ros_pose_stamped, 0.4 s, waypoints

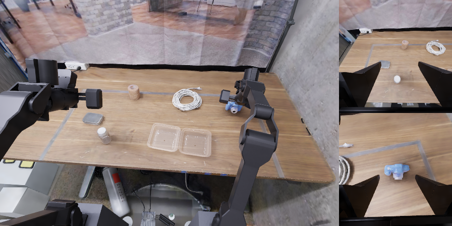R 548 -389 87, 52 -12 -84, -23 -97 0, 86. L 352 248 286, 77 -1 -64, -1 -100 1, 86. Camera -57 -78 702, 64 3 -76, 6 -100 0
right_pose: {position: {x: 0.5482, y: -0.3891, z: 0.0874}, orientation: {x: 0.954, y: -0.113, z: 0.277, w: 0.032}}
right_gripper: {position: 0.0860}
left_pose: {position: {x: 0.3523, y: 0.2479, z: 0.2862}, orientation: {x: 0.905, y: -0.001, z: 0.426, w: 0.005}}
left_gripper: {position: 0.0860}

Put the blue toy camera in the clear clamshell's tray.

right_pose: {position: {x: 0.5826, y: -0.3964, z: 0.0244}, orientation: {x: 0.953, y: -0.114, z: 0.278, w: 0.030}}
